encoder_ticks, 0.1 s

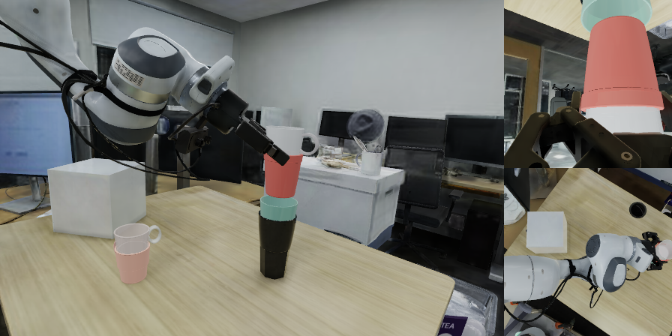R joints -130 -36 98 -128 -25 179 71, 611 -338 246, 41 -71 -57, 86 50 -1, 75. Camera 137 -593 336, 80 56 -21, 58 -81 5
571,1638,3164,594,1769,4086,2858,75

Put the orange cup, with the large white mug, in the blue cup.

569,1634,3166,595,1771,4088,2860,36
